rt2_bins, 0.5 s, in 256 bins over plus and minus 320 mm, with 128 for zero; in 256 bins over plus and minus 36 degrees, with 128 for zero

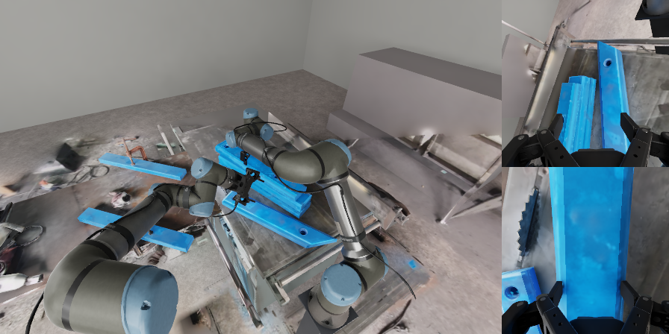R 774 -428 133, 2 -1 -100, 36 -93 1, 88. L 436 -298 264, -6 -72 -69, -41 65 -64, 88. Camera -154 29 993, 67 -33 -66, -44 -90 0

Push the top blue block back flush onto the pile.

0 130 128 130 128 128 128 0 127 130 129 128 128 128 1
